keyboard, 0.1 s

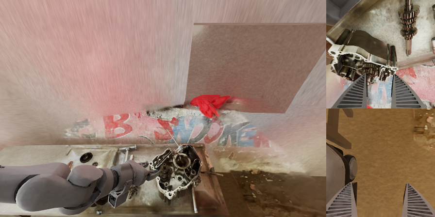R 434 841 107, 0 99 14, 100 0 -1, 119. L -53 552 327, 43 70 57, -83 6 56, 60. Base. Camera 721, 0 54 84, 100 0 0

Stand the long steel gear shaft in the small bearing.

L> a9 f1 w12 k4 q2 j2
